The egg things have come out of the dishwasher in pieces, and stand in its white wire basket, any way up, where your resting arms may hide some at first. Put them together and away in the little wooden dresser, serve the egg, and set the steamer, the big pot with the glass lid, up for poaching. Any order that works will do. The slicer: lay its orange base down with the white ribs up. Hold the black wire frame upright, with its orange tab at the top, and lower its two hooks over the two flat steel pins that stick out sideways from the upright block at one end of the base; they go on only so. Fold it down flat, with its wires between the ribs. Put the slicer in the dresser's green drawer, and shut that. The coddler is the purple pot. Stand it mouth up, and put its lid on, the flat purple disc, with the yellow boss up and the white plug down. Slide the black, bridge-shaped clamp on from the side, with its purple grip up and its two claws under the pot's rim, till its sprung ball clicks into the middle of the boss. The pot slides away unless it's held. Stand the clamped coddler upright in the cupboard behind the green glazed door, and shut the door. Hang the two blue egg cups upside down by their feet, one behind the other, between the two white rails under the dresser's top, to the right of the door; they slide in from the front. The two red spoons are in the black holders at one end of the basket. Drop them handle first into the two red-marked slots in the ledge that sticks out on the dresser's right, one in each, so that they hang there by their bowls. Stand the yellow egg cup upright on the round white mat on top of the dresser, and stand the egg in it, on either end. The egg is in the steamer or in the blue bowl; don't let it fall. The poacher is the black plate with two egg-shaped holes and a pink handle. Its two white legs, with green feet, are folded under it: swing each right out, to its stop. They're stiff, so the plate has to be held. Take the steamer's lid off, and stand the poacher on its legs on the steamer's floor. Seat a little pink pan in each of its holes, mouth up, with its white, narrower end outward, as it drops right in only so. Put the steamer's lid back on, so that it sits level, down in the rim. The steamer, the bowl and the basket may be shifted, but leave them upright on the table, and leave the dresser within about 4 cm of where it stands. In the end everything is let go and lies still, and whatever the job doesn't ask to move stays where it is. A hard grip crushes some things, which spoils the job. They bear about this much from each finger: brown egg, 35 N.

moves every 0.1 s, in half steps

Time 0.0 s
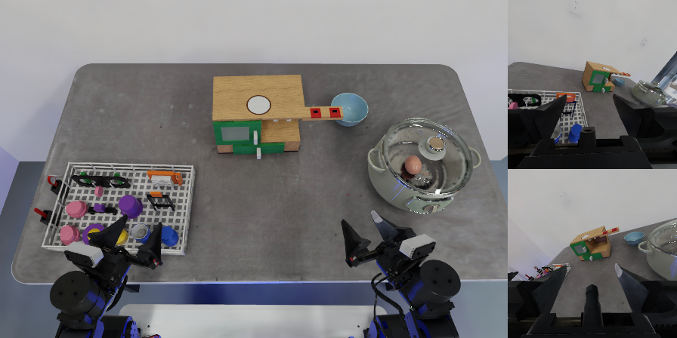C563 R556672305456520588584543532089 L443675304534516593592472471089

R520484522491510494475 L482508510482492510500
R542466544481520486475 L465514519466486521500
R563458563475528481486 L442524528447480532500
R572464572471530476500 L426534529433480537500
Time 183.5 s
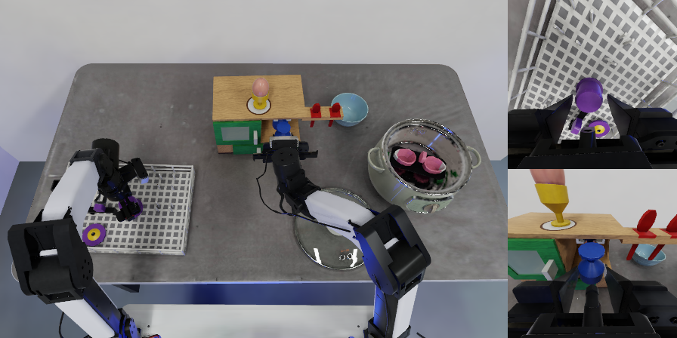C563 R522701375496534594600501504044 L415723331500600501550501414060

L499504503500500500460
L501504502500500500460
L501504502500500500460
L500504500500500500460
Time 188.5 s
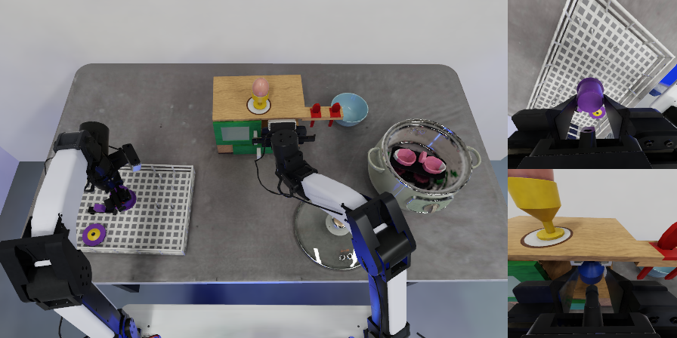C563 R521700387496534594600500505044 L415707331500600502550501414050

R500500500501500502511
R500500500501500502509
hold
hold
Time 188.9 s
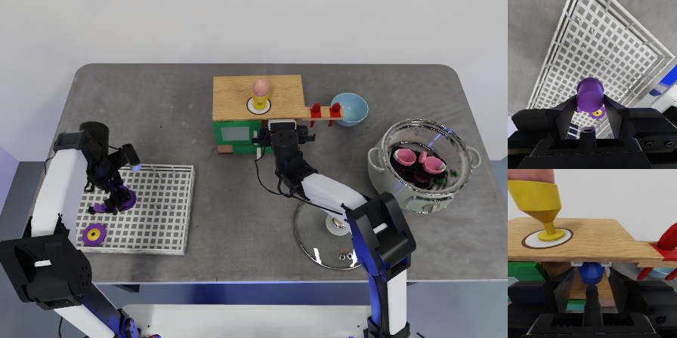C563 R521700387495533594600501505053 L415707331500600502550501414050

hold
L531506534518510488490
L562510569538520474490
R500502476 L592502595557532463490
R502502450 L600490599565538460490
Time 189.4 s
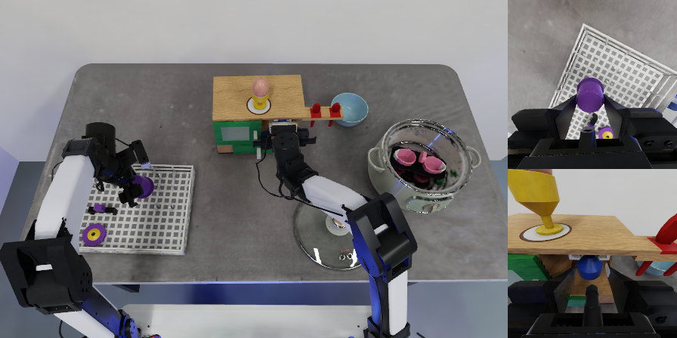C563 R522702384495534594600500505053 L427708342518596523540514409050

R501490427499496503500 L607470592568544461490
R500474415503492508500 L607458582569546462490
R495456411504470517524 L609444563570550464490
R486444410505450525523 L608436552571552466490
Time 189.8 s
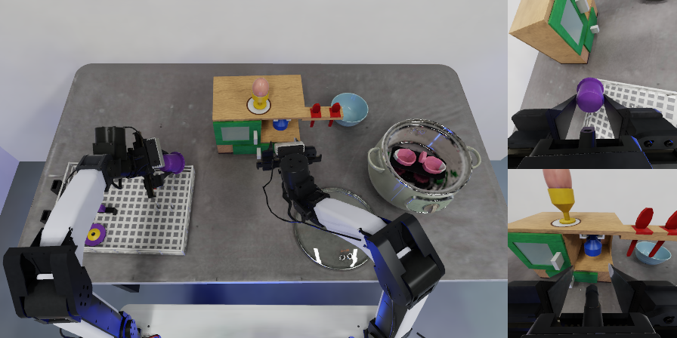C563 R522699367482534592598506517069 L447701354550572548520544413050

R454440444512430531513 L609430539572554467490
R429446478514420531500 L609432532572556470490
R423454480518414526500 L608436520571556473490
R431452470521412524500 L606444509570558474490
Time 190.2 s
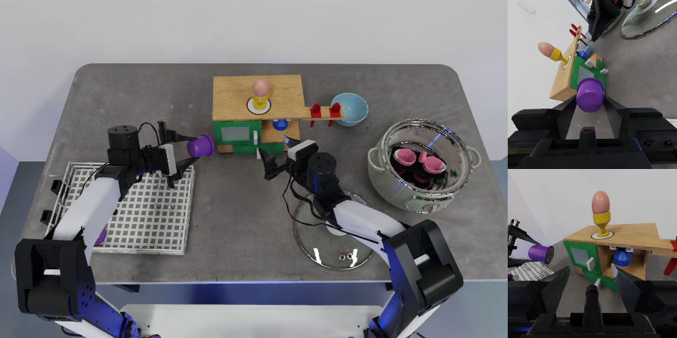C563 R511690362435520574576521562076 L468690359578538549504576435050

R448450453527412518500 L599456488569558477490
R465452439530412516500 L593460473570560478490
R490464422531410510500 L584468449571560480490
R509476411533410506500 L576476433571560483490
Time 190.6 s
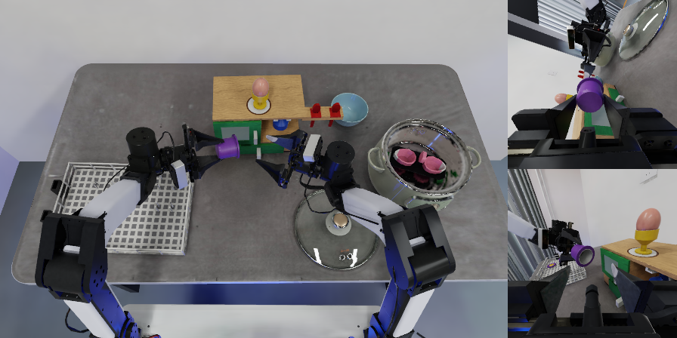C563 R507684352405502530530513595076 L485684353597510524497596472050

R522490422528426502500 L558488429563552486490
R525498434524442500500 L544496433555544489490
R516498463514468500500 L522500461533524495490
R506498484506488498500 L507502485513508498490
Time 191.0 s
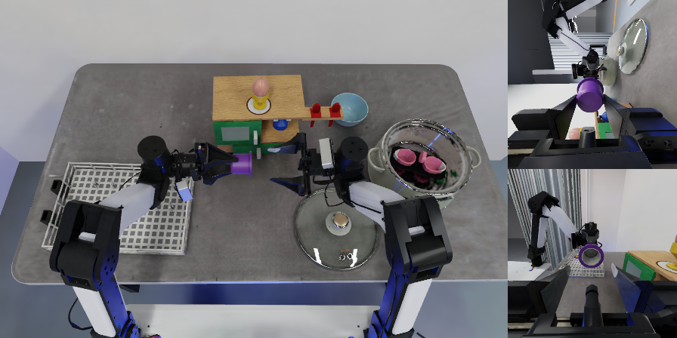C563 R511683342400500498498500600076 L493682342600500500500600502050

R498496497 L499504503
L498504504
R499496498 L498506504
R500496500 L499506503
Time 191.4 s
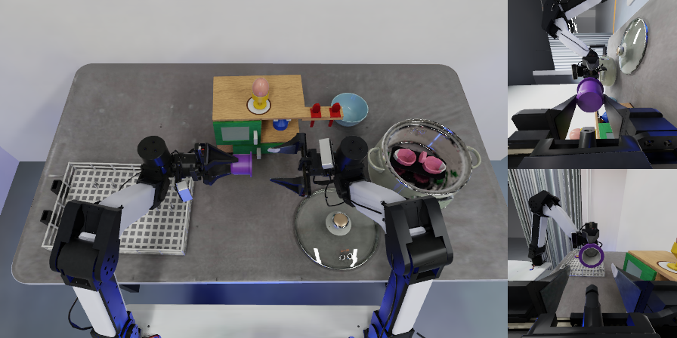C563 R511683342400500498498500600076 L493682342600500500500600503050

L498504504
L498504504
L499504503
L499502503
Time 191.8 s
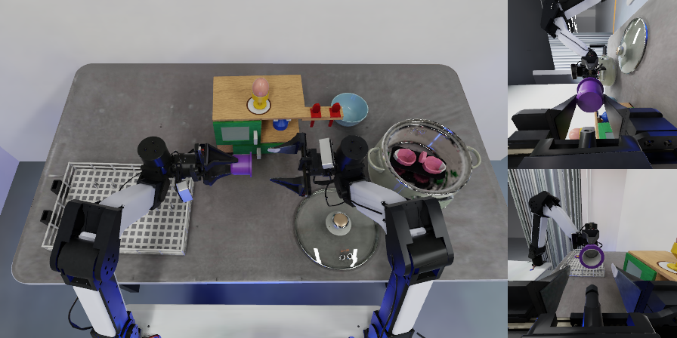C563 R511683342400500498498500600076 L493683342600500501500600502050

hold
hold
hold
R474500501499496503500
R451498502499494503500
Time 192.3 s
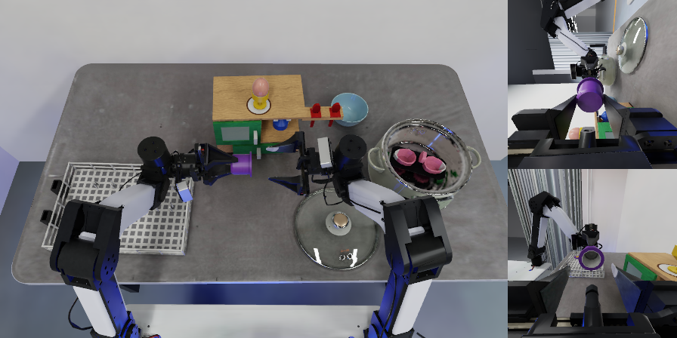C563 R508682342400500497497499600076 L493683342600500501500600502050

R438502499499494503500
R441504502
R458506502497498502500
R475506503
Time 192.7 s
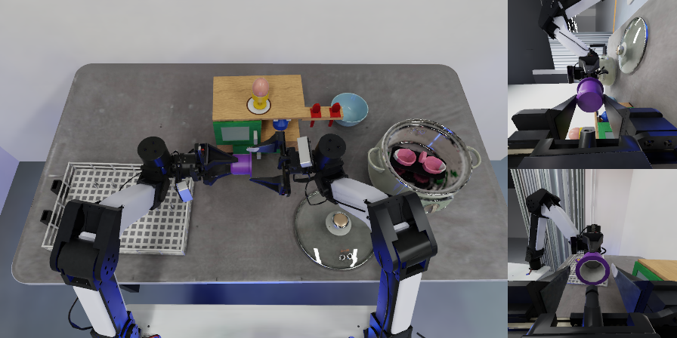C563 R498682342400498494494499600076 L493683342600500501500600502050

R492506503
R497504502
R499504503499500498460
R499506503499500498460
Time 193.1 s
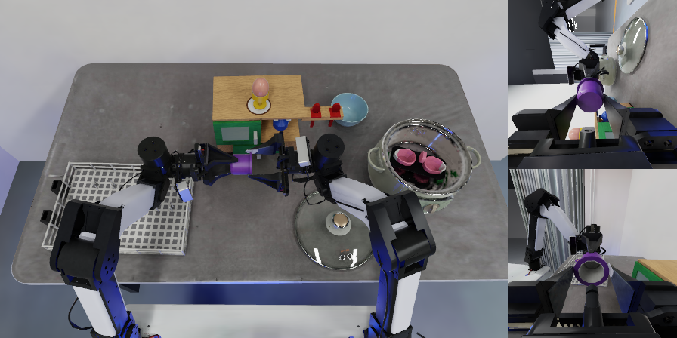C563 R497682342400498494494499600062 L493683342600500501500600502050

R500506500497500499460
R500506500497500499460
R500504500500500500460
R500504500500500500460
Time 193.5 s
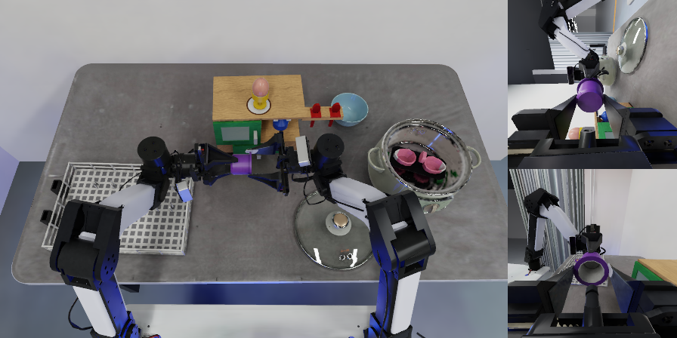C563 R497682342400498494494500600062 L493683342600500501500600502050

R500504500
hold
hold
hold
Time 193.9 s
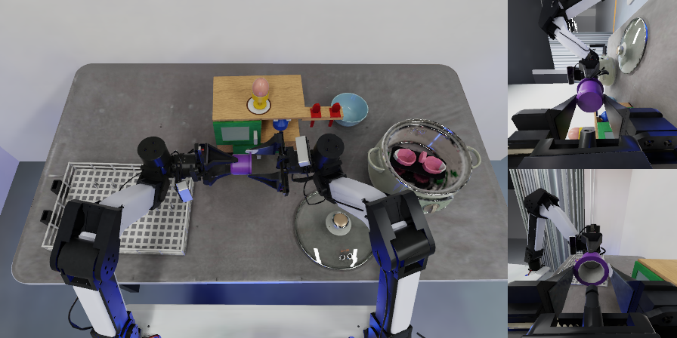C563 R497682342400498494494500600062 L493683342600500501500600502050

L500498500500500500516
L500500500500500500516
L500500500500500500514
hold
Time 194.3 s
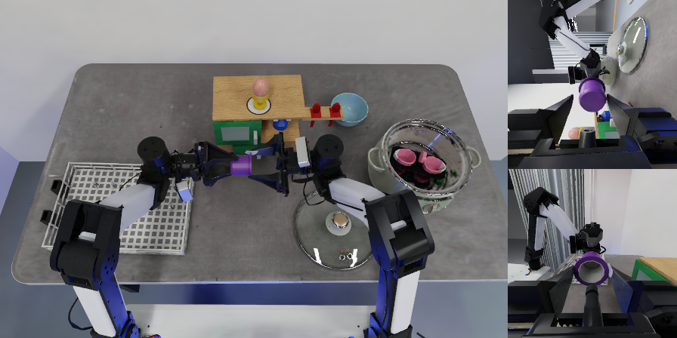C563 R497683342400498494494500600062 L493683342600500501500600502064

R500496500
R500496500
R500496500
L466500499
L432500500
R498506494495506489490 L416502526483484500500
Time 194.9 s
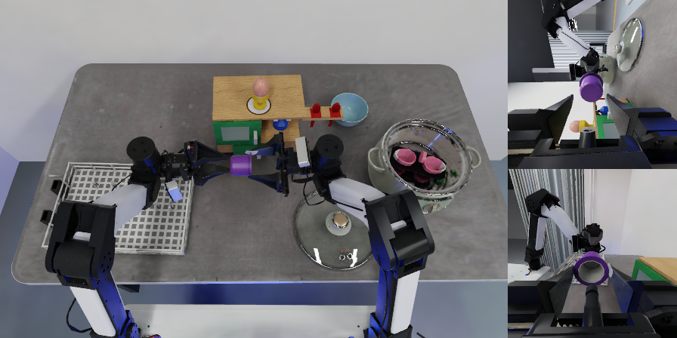C563 R497683342400499495495501600062 L485683344600500504500600500064

R499516488491510477490 L425504549467470501500
R498528482486516466490 L428514572449454504512
R498542480483518461490 L426522583439446503512
R499552474479522452490 L415534578436440503507
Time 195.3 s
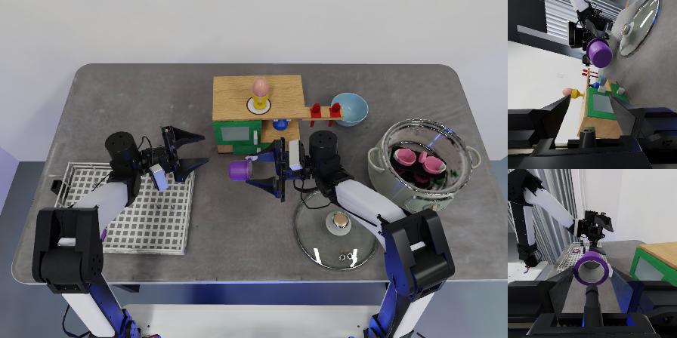C563 R497687339402520504506509599062 L470686357595507531503595470075

R501554470477522445490 L410542570435440504500
R503558466474526438490 L403550553436440505500
R504560463473530433490 L398554539436440505500
R507562461471532430490 L393558520437440507500
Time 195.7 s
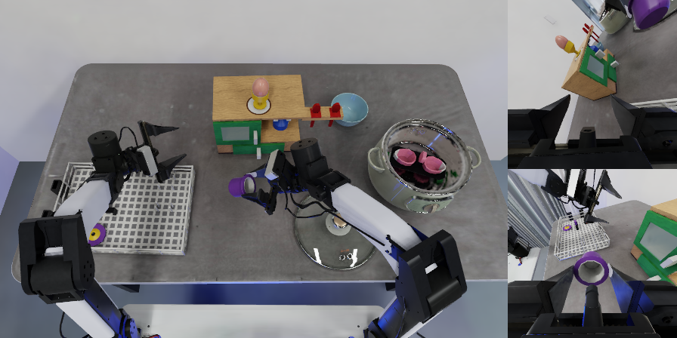C563 R496697332419557513528518594062 L452695366576529558518577439075

R507560461471532430490 L389560508437442507500
R510558462471534430490 L389562487438444509500
R510560459470534431490 L389562472438444509500
R513562459468536429490 L391556451438444509500
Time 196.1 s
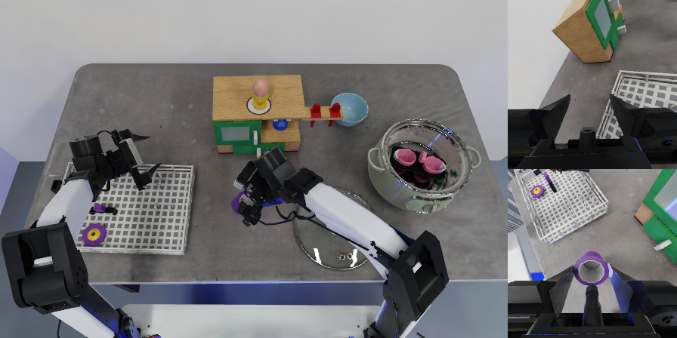C563 R496706325454588513552515584062 L430706363550557565541551424075

R515560458468536429490 L394552437439446510500
R515558458471534433490 L400546418440448512500
R517558457472532434490 L404542406440448512500
R515554473482522459490 L410530390439450513500
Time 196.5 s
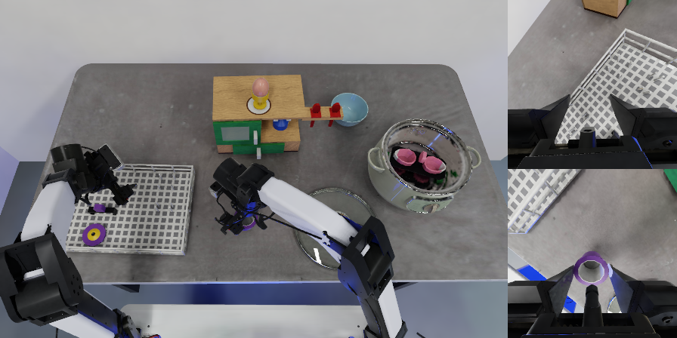C563 R496717318494600502570503571062 L411715348524583550564525427075

R516548484491512480490 L417522380439454513500
R509530499499506496490 L428510367440456515500
R502522503 L434502358438458516500
R501514502 L447490364444464514500
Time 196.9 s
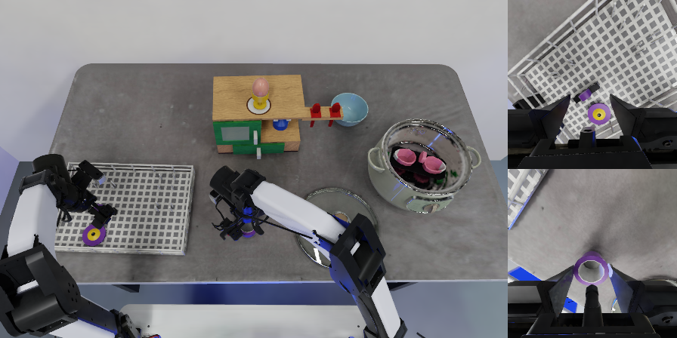C563 R497722317498600500572501569062 L397717324505598518582507443075

R501508502 L459484373449470511500
R503506501499502498514 L479486424470484506500
R503504501499502498514 L494492470487494502500
R503504501499502498512 L502496496
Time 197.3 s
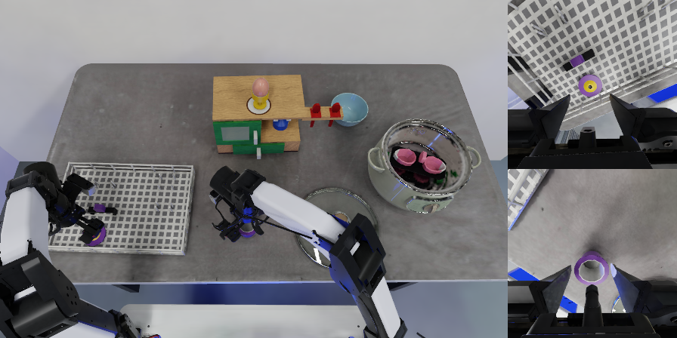C563 R497722317498600500572501569073 L393715311499600501587501451075

R503504501
R503504501
hold
hold
R507468503
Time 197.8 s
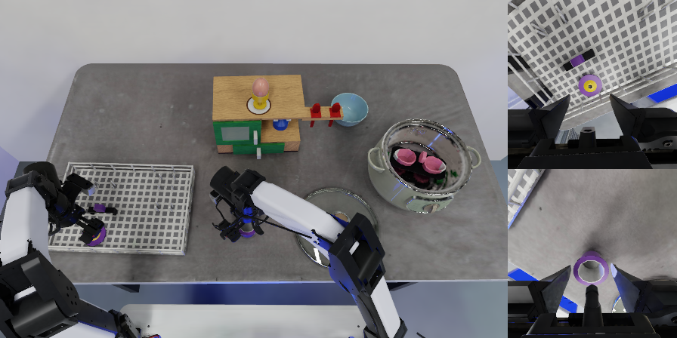C563 R497722317499600500573501568074 L393715311499600501587501451075

R512434504501502502500
R555420516508510509500
R593420526515518514500
R620436526520526518490
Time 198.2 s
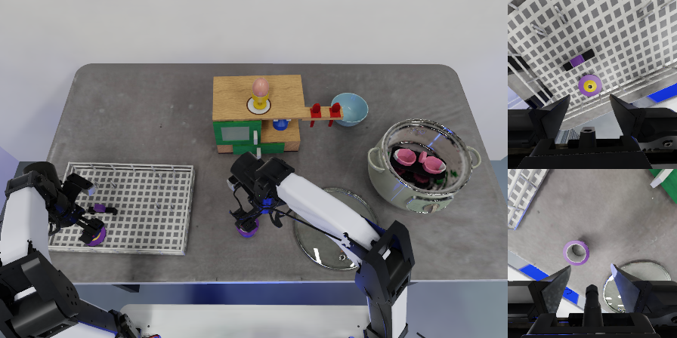C563 R510709320493600505579502561072 L393715311500600501587501451075

R623450520524526520490
R621462506527524518494
R618470499529524517500
R615484487530524516500
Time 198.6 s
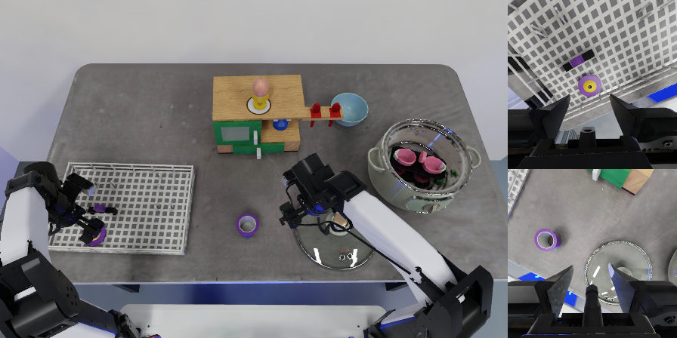C563 R535702319486596522589502546065 L393715311500600501587501451075

R610492480530524516500
R602504471532524512500
R597514467534524511500
R581522469530522508500
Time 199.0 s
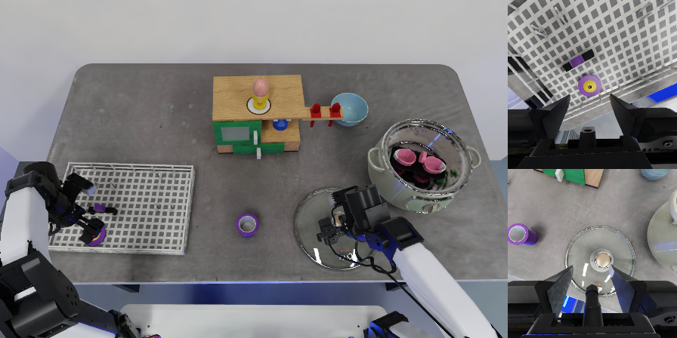C563 R556705312486590541596502529065 L393715311500600501587501451075

R566522476529518507500
R533510492519510504500
R507498503511502502500
R496492508508498502500
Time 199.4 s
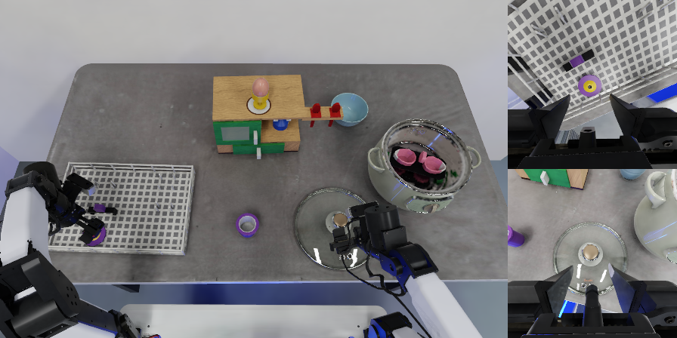C563 R562708309488586550597501523065 L393715311500600501587501451075

R498494504506498501500
R498494504
R498494504
R497496502
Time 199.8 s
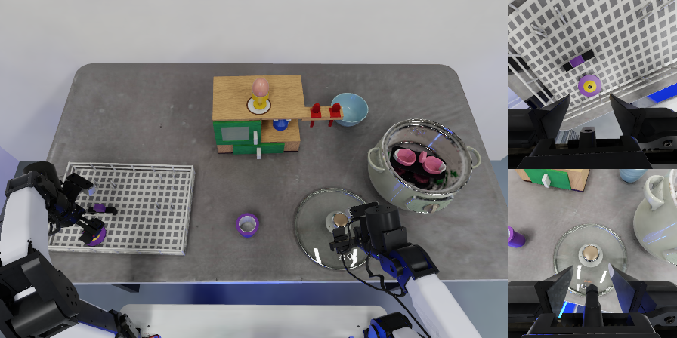C563 R562707310487585551597501523065 L393715311500600501587501451075

hold
hold
hold
hold
R495524518 L500526500
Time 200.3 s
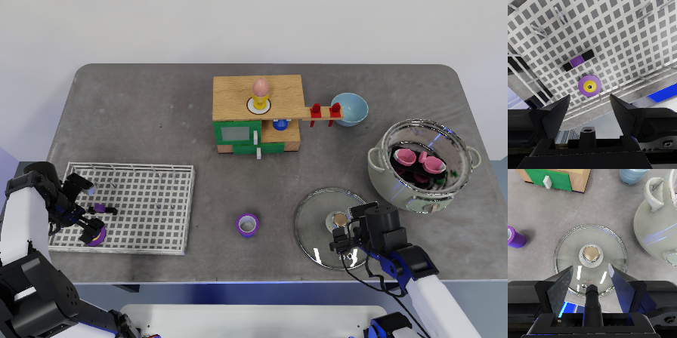C563 R562708310487585552597501524065 L393715311500600501587501451075

R491548536 L500552500
R487560545 L497566502
R488554550 L496568505
R491538540 L496550505
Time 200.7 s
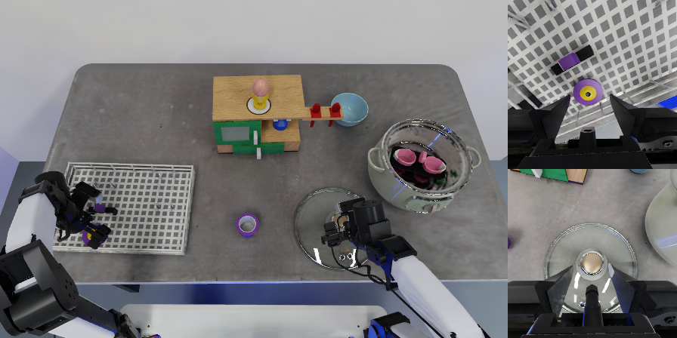C563 R560719317487585550597501524065 L394726310500600500587500451075

R495526528 L496532505
R497512514 L496516505
R501504504 L498508501
R501500502500500500460 L500506500
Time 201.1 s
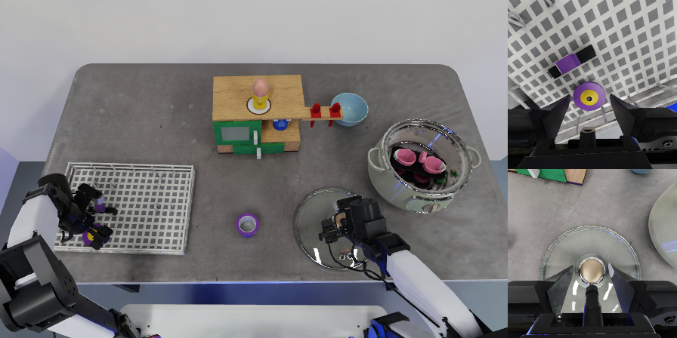C563 R559721320487585552597501523058 L393728311500600501587501451075

R500500500500500500460 L500504500
R500500500500500500460 L500504500
R500500500498500501460 L499504498
R500500500498500501460
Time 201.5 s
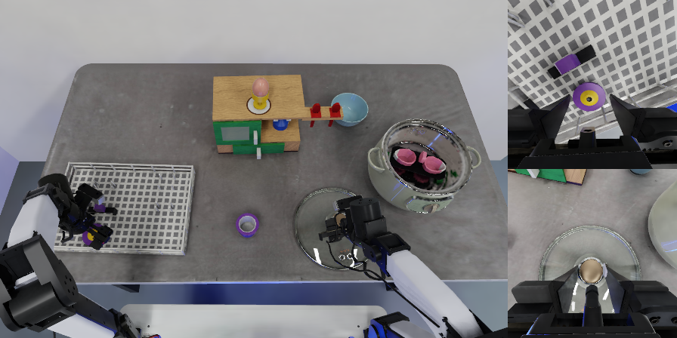C563 R560721320487585552597500523045 L393729311500600501587501451075

R499500498498500501460
L500502500500500500460
L500502500500500500460
L499500498500500500460
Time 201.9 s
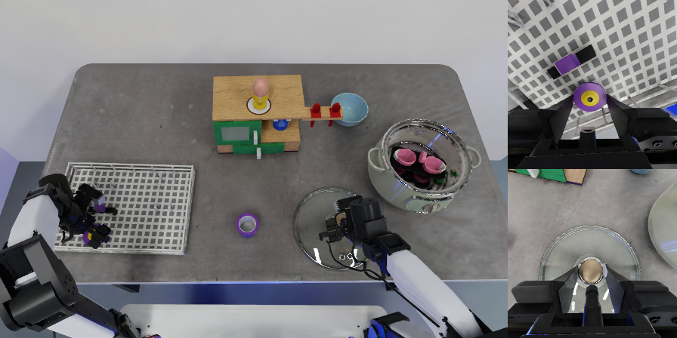C563 R560721320487585552597500523045 L393729311500600501587501451061

L499500498500500500460
L500500500500500500460
L500500500500500500460
R499494498 L500488500
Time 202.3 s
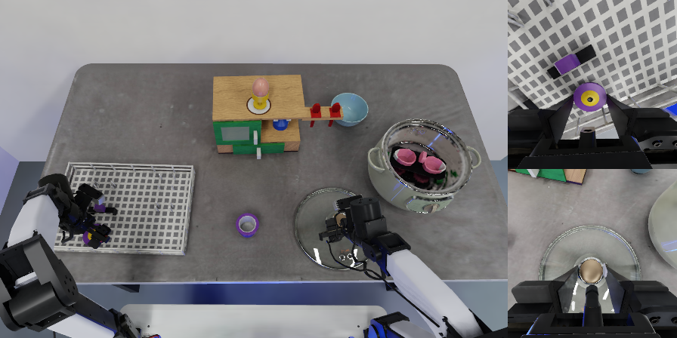C563 R560721320487585551597500523045 L393729311500600501587501451061

R498486501 L499476498
R498458501 L500434500
R499432506 L500400500
R499396513508500502490 L528414520500514500490
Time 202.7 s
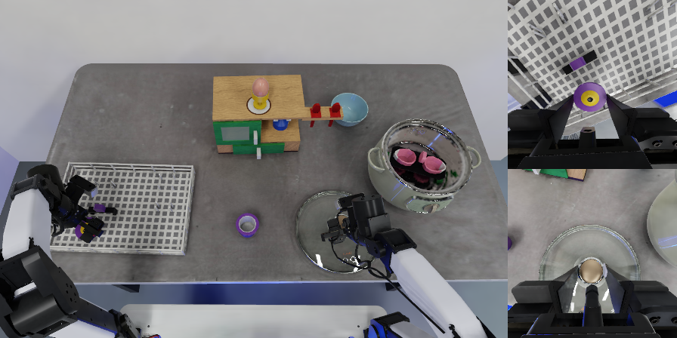C563 R560715317487588546597502524045 L393717313499600503586502450061

R498374518513500501490 L557448534497528499490
R499368516513500501490 L588480551497540499490
R501372512510500500490 L597492557497544499490
R501380509507500500490 L608498554498546501490
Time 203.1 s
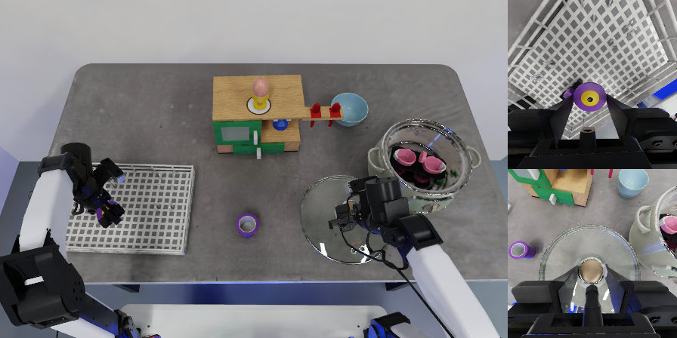C563 R560693318486586548597502524045 L410713323500600502571501429061

R500386510507500500490 L613496548498548501490
R500416510507500500490 L619496539498548501490
R500438510507502500490 L621498531498546501490
R524460527507508500490 L626500518499546503490
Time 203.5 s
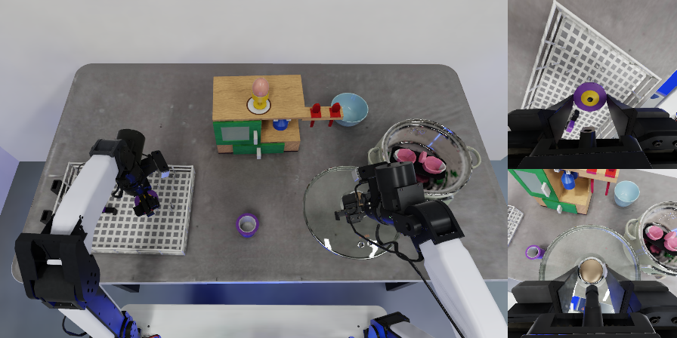C563 R560680318486587547597503524045 L434713330501600501545500411061

R550468548509516499490 L631500510499546503490
R578476568512522496490 L635498499501548502490
R592478577514526495490 L634498490500548500490
R596478582515526497490 L635500477500546500490
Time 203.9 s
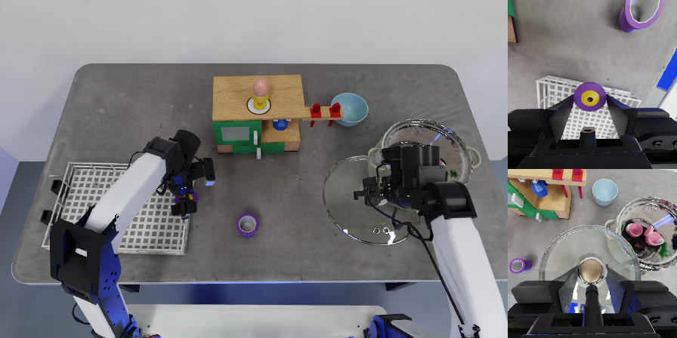C563 R575680327495588547600502508045 L460713330501600501515501401061

R593476586516524499490 L635500467501546502490
R593478586515524497490 L632500455501546502490
R595478585515526497490 L625500448501544502490
R597478584514526495490 L590500458499532503490
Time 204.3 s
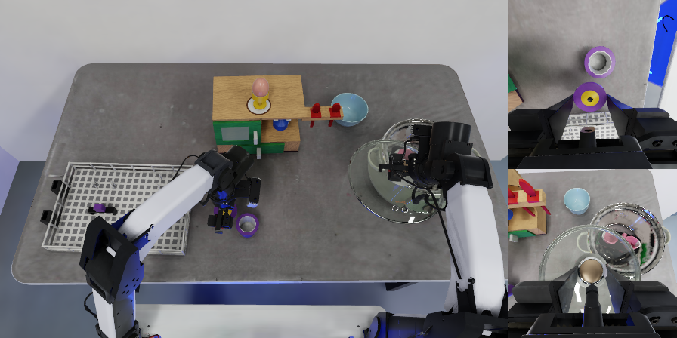C563 R592680339503588547600502490045 L485713322502600501485501401061

R599476584514526495490 L556500469499522503490
R599476584514526495490 L521500488501510502490
R601478583513528494490 L505500497
R594478576513526494490
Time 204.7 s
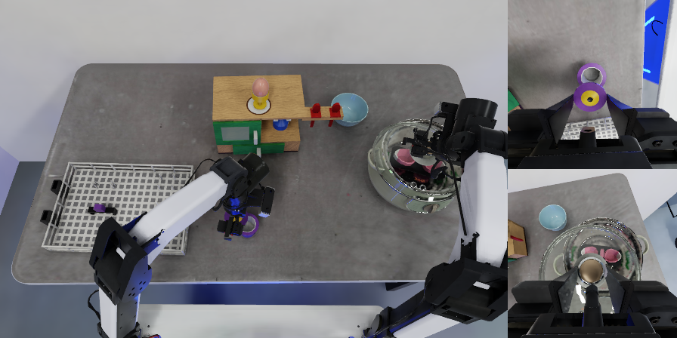C563 R610680353511587547597502474045 L490713319501600500478501402061

R587480566510524493490
R553480541508516494490
R525480522508508494490
R508480512509502496490
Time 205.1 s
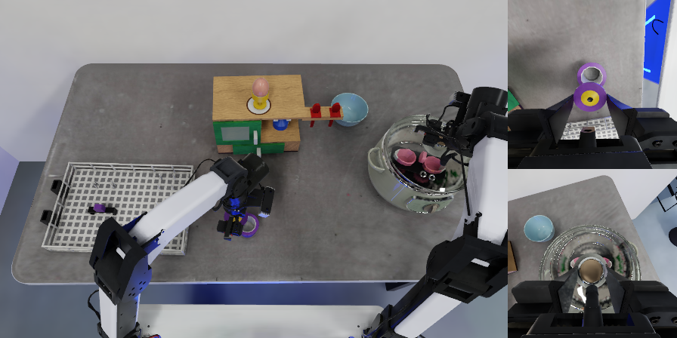C563 R618681358515588546594501466045 L490713319501600501478501402061

R509478516511500495490
R509478516513502494490
R509478516512502492490
R509480513508502494490
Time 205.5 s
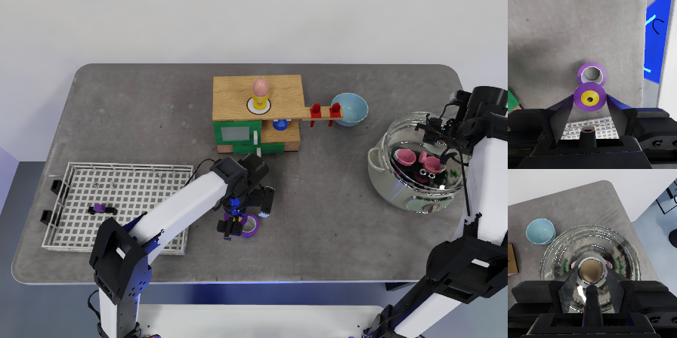C563 R618680359516586548594502466045 L490713319501600501478501402061

R505486507505500497490
R504492502
R503498501
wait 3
R500510500503500498490 L517504493
